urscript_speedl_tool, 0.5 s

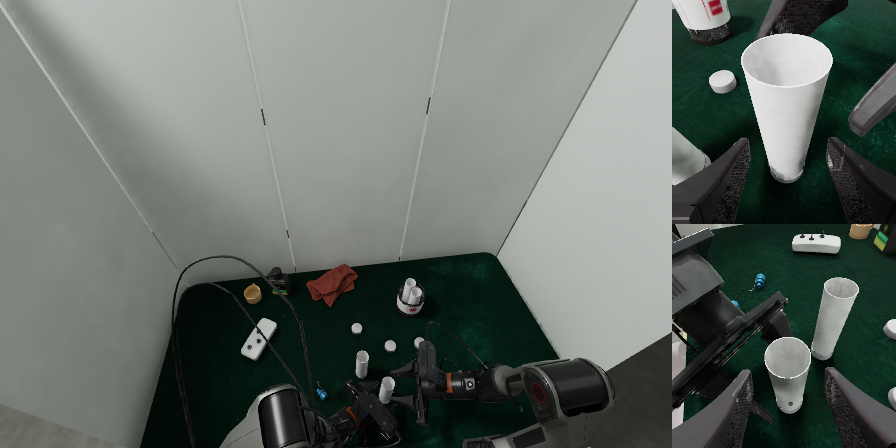R 127 866 257, -85 51 15, 19 3 98, 56. L 102 927 253, 67 49 56, 64 1 -77, 61. Camera 975, -2 71 70, 100 3 0

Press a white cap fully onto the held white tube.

speedl(in_tool([0.076, 0.009, -0.028, -0.22, 0.02, 0.49]), a=5) # right
rq_move(112) # right
speedl(in_tool([0.000, -0.001, -0.002, 0.00, 0.00, 0.00]), a=5) # left
rq_move(97) # left
